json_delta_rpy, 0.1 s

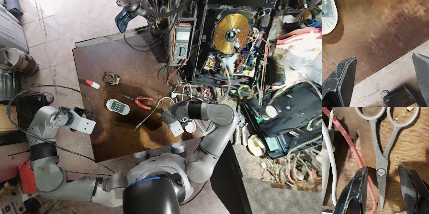R 197 -99 12, -1 0 -100, -26 97 0, 30. L 272 241 102, -12 -13 -98, -80 60 2, 54. Camera 199 -59 705, 8 -3 -100, -26 -96 1

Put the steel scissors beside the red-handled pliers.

{"right": {"position": {"x": 0.1, "y": 0.4, "z": 0.2}, "grip": 0.00}, "left": {"grip": 0.66}}
